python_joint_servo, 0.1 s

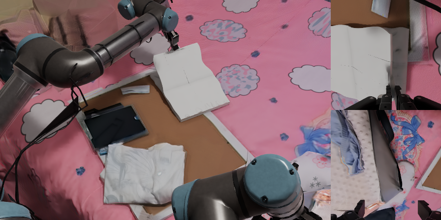R joints 46 -126 109 -95 -71 -41, 377 -370 429, 48 -1 -88, -1 100 -1, 88. L joints 92 -28 29 -100 -107 21, 904 399 129, 16 -28 -95, 37 90 -20, 9. Camera -119 -480 1206, 50 46 -73, 67 -74 0
right.servo_j([0.800, -2.200, 1.909, -1.660, -1.236, -0.710])
right.gripper.move(0.088)
left.servo_j([1.603, -0.492, 0.501, -1.742, -1.863, 0.375])
left.gripper.move(0.009)

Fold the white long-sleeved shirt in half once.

left.servo_j([1.617, -0.445, 0.542, -1.825, -1.866, 0.390])
left.gripper.move(0.000)
